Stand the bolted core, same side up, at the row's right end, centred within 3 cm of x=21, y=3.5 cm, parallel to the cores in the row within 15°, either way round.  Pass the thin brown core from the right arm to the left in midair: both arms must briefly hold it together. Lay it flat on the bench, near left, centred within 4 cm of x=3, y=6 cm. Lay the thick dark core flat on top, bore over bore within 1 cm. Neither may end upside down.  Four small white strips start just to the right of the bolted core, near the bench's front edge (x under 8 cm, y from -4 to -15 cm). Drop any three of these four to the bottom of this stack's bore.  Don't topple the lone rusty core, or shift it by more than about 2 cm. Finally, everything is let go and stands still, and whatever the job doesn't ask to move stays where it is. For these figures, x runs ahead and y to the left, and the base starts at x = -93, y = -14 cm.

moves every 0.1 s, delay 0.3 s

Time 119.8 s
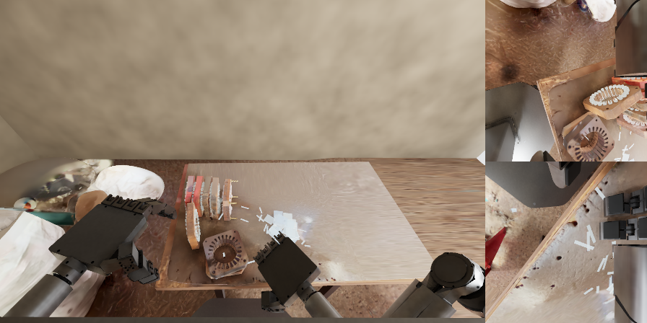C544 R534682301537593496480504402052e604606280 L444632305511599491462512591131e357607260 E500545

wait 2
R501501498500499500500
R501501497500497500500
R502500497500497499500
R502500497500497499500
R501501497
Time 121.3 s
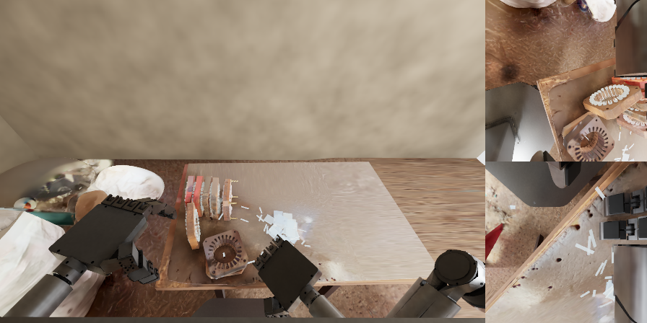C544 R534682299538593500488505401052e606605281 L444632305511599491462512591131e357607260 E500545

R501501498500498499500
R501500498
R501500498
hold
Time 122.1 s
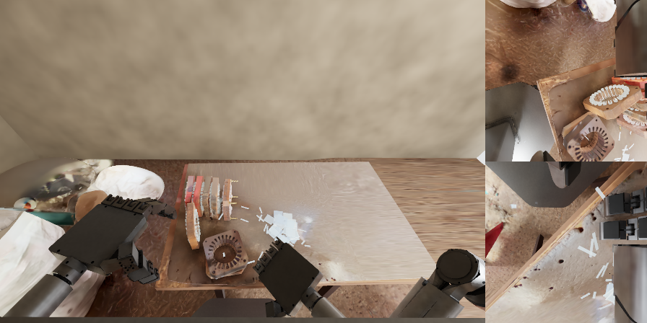C544 R534682297538592500491504400052e607605281 L444632305511599491462512591131e357607260 E500545

hold
hold
hold
hold
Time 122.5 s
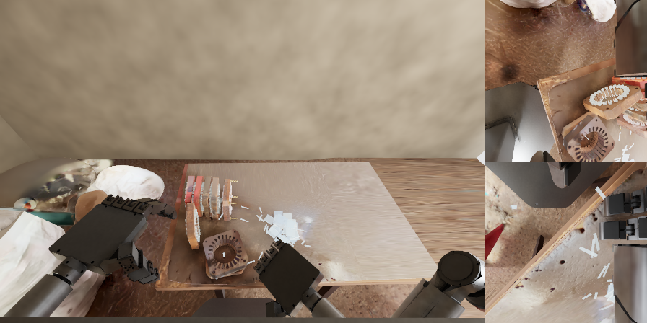C544 R534682297538593500490504401052e607606280 L444632305511599491462512591131e357607260 E500545

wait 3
R499500503
R498500506
R498498504
R500495501
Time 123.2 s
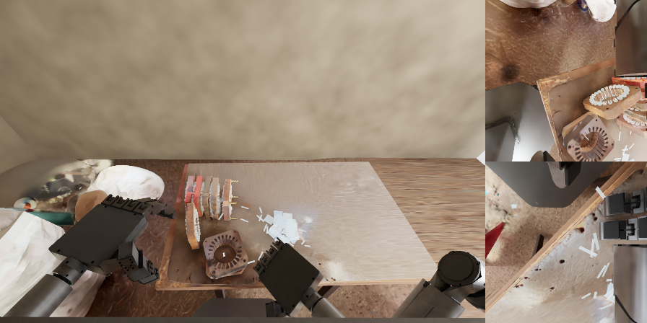C544 R534682297538592500491504401052e607606280 L444632305511599491462512591131e357607260 E500545

R500491500
R499488500
R499496500505497503500
R498504499510494506500
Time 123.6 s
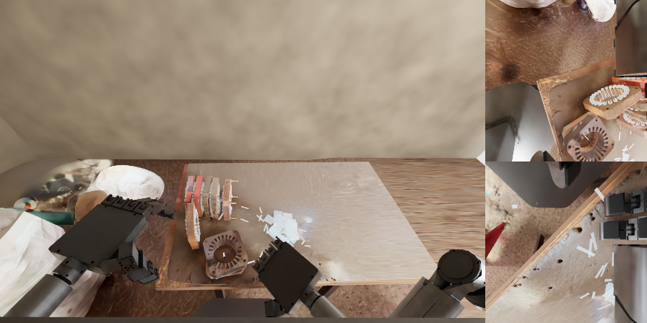C544 R534681297538592499491503400052e608605281 L444632305511599491462512591131e357607260 E500545

R498507501512493507505
R496507504512493507505
R496506505512492506500
R496505504512492506500
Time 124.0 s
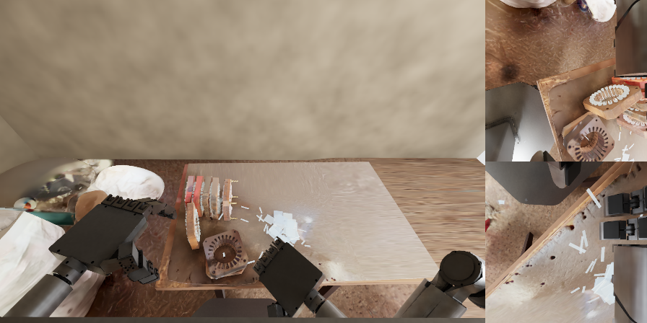C544 R533680298532594511496513401053e608606280 L444632305511599491462512591131e357607260 E500545

R496505502512493506506
R496506500512493506506
R495506498512493507500
R495507498512493507500
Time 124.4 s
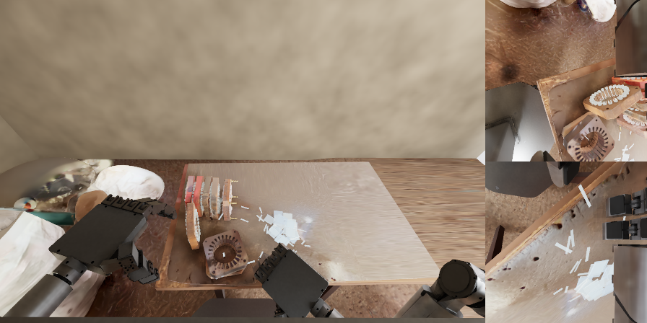C544 R531682300521593531504531405059e607610276 L444632305511599491462512591131e357607260 E500545

R496507498512492506505
R496507498512493506505
R498504498507496504500
R499504498
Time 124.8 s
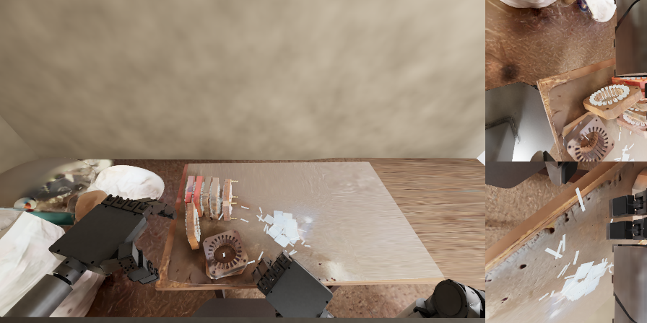C544 R529684300507587548510548413066e603615269 L444632305511599491462512591131e357607260 E500545

R500506500
R500506501
R499505501
R500502503
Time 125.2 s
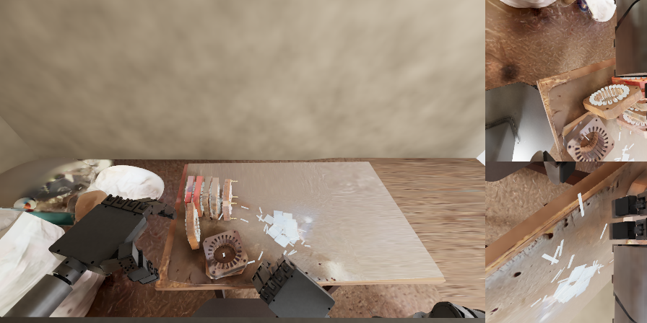C544 R528686300501583556512555418070e600619262 L444632305511599491461512591131e357607260 E500545

R500501503
R500501503
R500501503
R500501503
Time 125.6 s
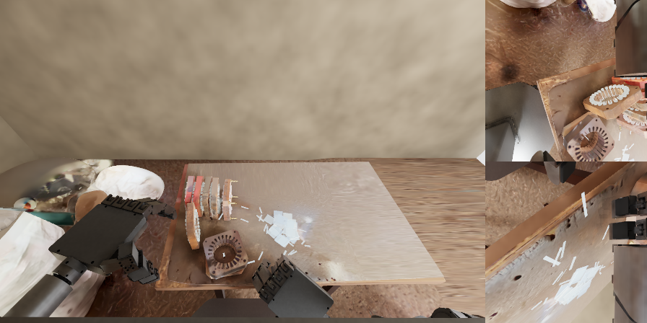C544 R528688300501583556512555418070e599620260 L444632305511599491462512591131e357607260 E500545

R500500503
R500500503
hold
R500501501500500500489
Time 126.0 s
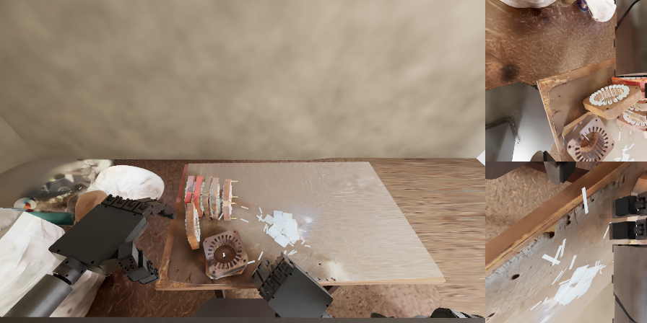C544 R528688302501583556512555418070e599620260 L444632305511599491462512591131e357607260 E500545

R500501502500500500489
R500500503500500500495
R500500502
R500501502
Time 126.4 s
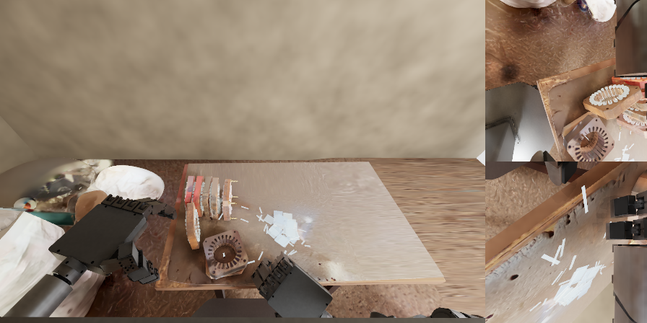C544 R528688302500583556512555417062e599620260 L444632305511599491462512591131e357607260 E500545

R501501503
hold
R501500501500500499487
R501500501500500500487
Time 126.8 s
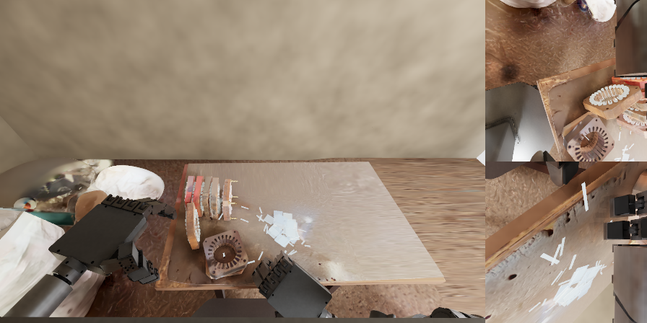C544 R528688303500583555512555417060e599620261 L444632305511599491462512591131e357607260 E500545

R500500501500500500495
hold
hold
hold
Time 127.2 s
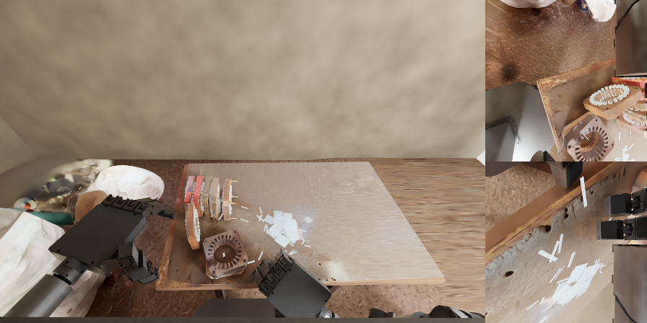C544 R528688304501583556512556418047e599620261 L444632305511599491462512591131e357607260 E500545

hold
R499499500
R498497500
R498497500
R499498501
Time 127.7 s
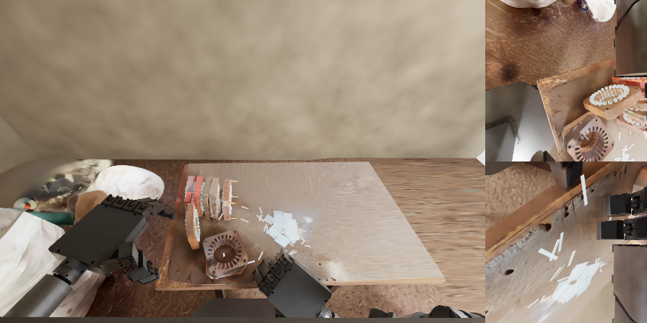C544 R528688304501583556512556418048e599620261 L444632305511599491462512591131e357607260 E500545

hold
hold
hold
hold
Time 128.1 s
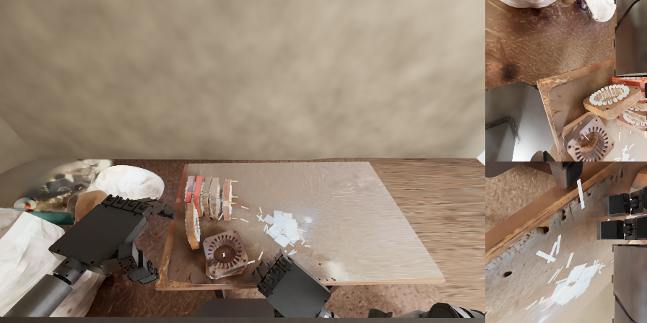C544 R528687304501583555512555417048e599619262 L444632305511599491462512591131e357607260 E500545

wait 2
R500500501
R500499502
R500498502
R500496501
R500497500500500500490
R500498499500500500490
R500498499500500500488
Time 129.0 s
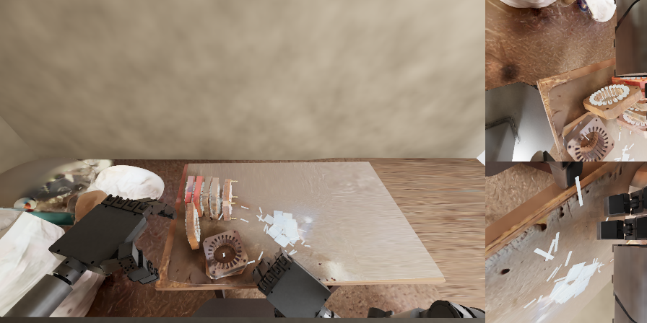C544 R528687304501583556512555417048e599619263 L444632305511599491462512591131e357607260 E500545

R501498500500500500492
R500498501500500500491
R500498501500500500493
R500497502
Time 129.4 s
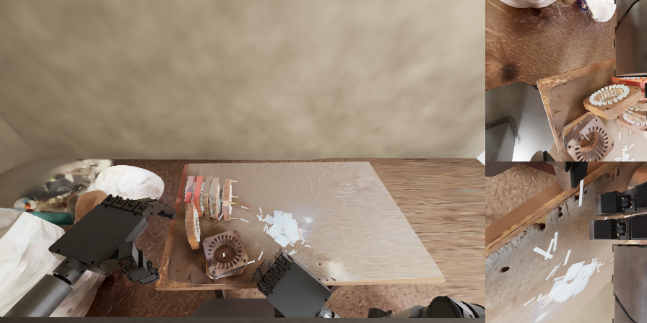C544 R528686304501583555513555417033e600618265 L444632305511599491462512591131e357607260 E500545

R500497504
R500498504
R500499503
R500499502
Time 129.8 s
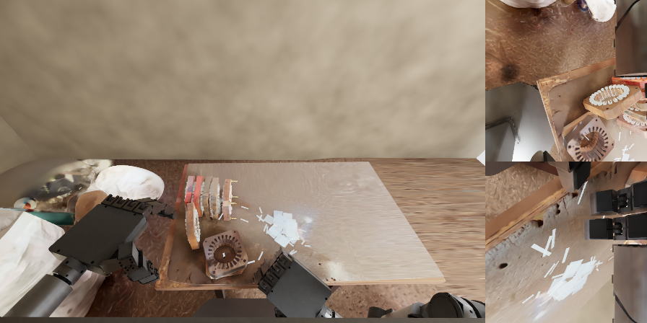C544 R528685305501583555513555417025e601617266 L444632305511599491462512591131e357607260 E500545

R500499502
R500499502
hold
hold
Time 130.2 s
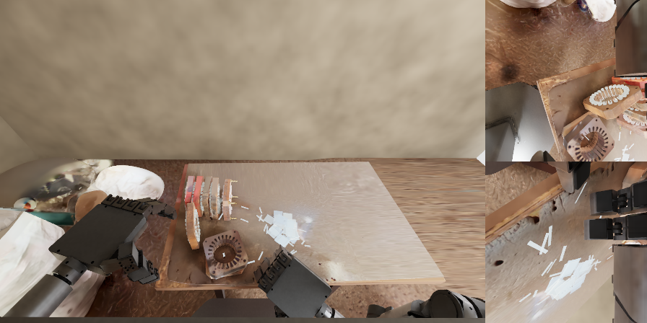C544 R528684305500583555513555417026e601617267 L444632305511599491462512591131e357607260 E500545

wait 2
R501498502
R501496503
R500498503500500501493
R500501502500500501493
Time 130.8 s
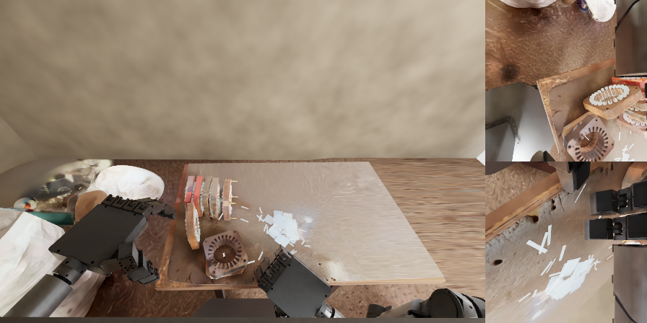C544 R528684306501583555513555417026e601616267 L444632305511599491462512591131e357607260 E500545

hold
R500501500500500500493
R500501501500500500492
hold
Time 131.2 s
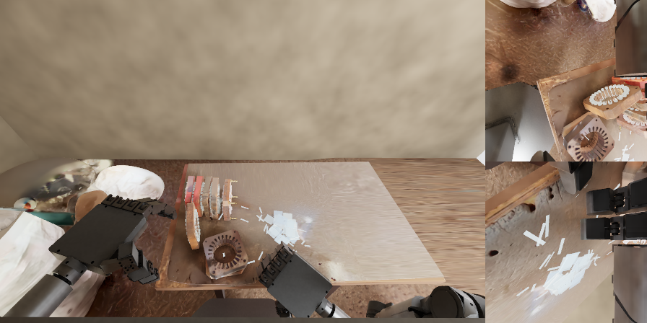C544 R529683308501583556512556418019e602616268 L444632305511599491462512591131e357607260 E500545

hold
hold
hold
hold
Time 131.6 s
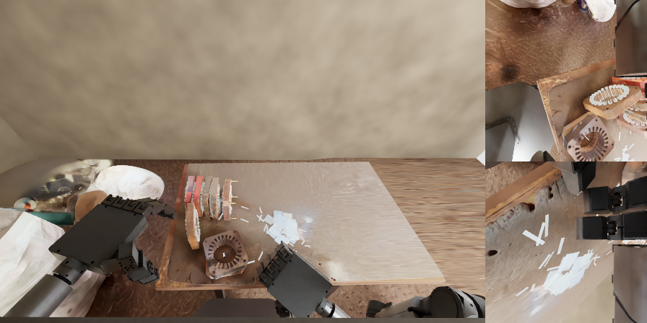C544 R528683308501583556512556418011e601616268 L444632305511599491462512591131e357607260 E500545

hold
R499496499
R499493499
R499485501494503499500
R500478504490505497500
R500472506487506498500
R500470507486507498500
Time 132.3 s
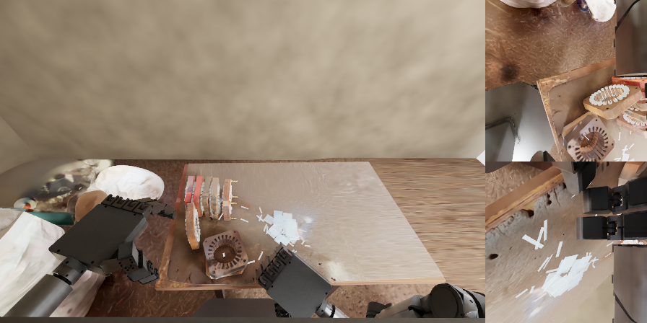C544 R528681307501584554512554417011e603614271 L444632305511599491462512591131e357607260 E500545

R500500500500500500500
R500500500500500500500
R501497498496502498500
R498493502
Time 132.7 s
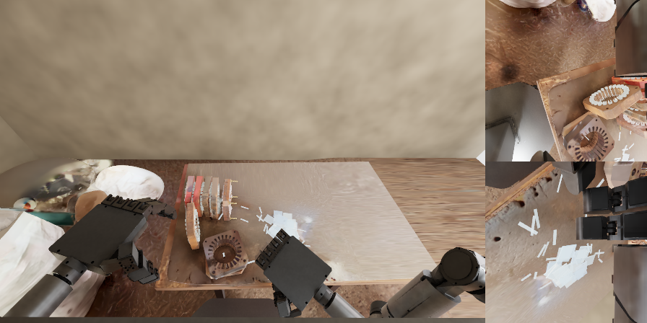C544 R528672309507591542506541409011e609605281 L444632305511599491461512591131e357607260 E500545

hold
hold
hold
R500500500500500500540
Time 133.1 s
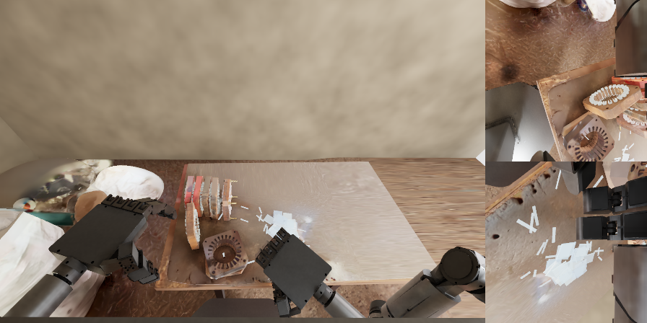C544 R528671310509591540506540408011e609605281 L444632305511599491462512591131e357607260 E500545

R500500500500500500540
R500500500500500500514
hold
hold
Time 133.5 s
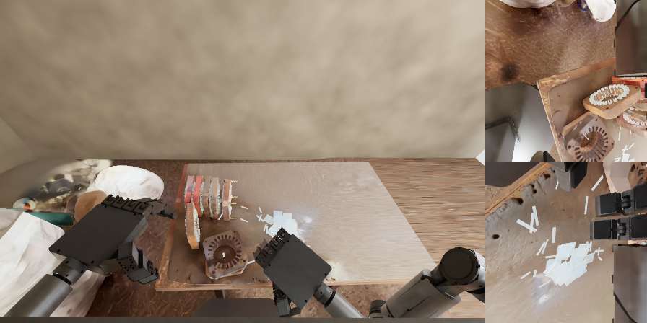C544 R528671310509591540506540408044e609605281 L444632305511599491462512591131e357607260 E500545

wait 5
R498499502500502500500e498501499
R495495506499508501500e493506494
R491493508497517501500e486512488
R493495506493523500500e480516482
R497501498487526499500e477517478
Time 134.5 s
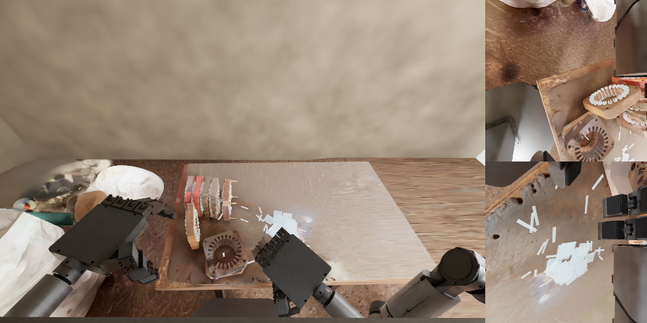C544 R528671310510591540503540408052e608605280 L444632305511599491462512591131e357607260 E500545

R503509488482527496500e476517474
R506516475478524494500e477515473
R507518467477520493500e479512475
R506516467480514494500e484509479
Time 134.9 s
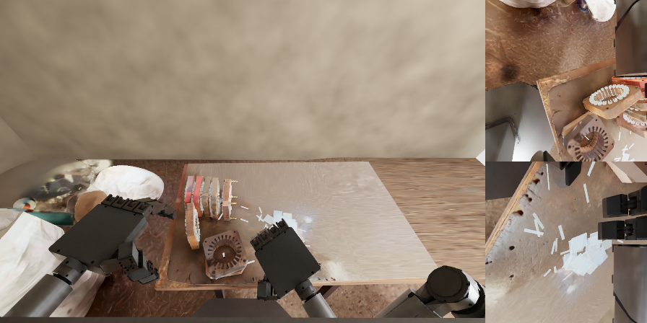C544 R527670312524595521471528408052e600611274 L444632305511599491461512591131e357607260 E500545

R502510476487507497500e491505487
R501504490495503499500e496502495
R500500498
hold
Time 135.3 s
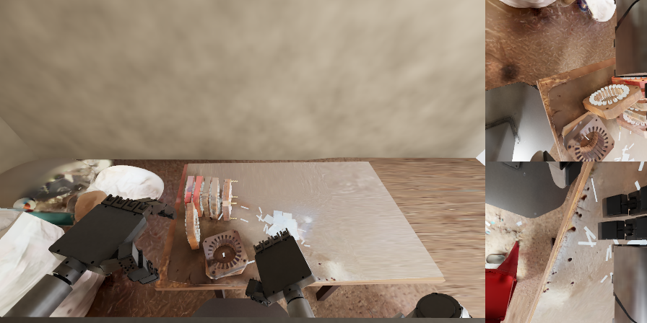C544 R530677300534593486450505414052e593616265 L444632305511599491461512591131e357607260 E500545

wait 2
R499502500
R498503499
R498503499
R499503499
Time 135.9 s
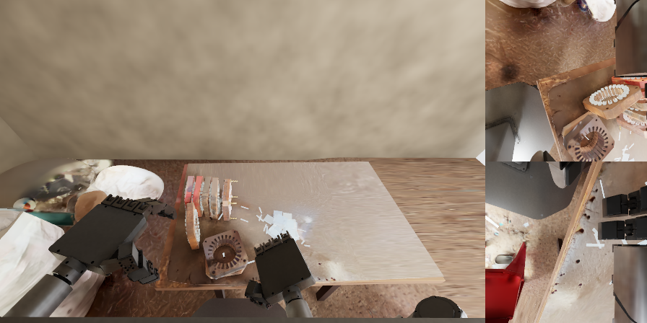C544 R530677299534593483448503415052e592616264 L444632305511599491461512591131e357607260 E500545

R499503499501501500500
R499503500
R498503500
R499502500
